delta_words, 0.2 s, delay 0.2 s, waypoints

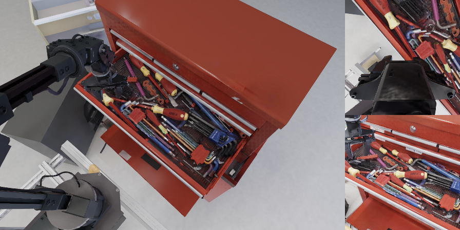R -155 453 292, -8 100 6, 98 7 18, 31. Camera 698, 0 89 45, 100 0 0

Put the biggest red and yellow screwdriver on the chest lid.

R left 53 down 55 away 63 tipnear 2 ccw 31 tipright 5 close 1
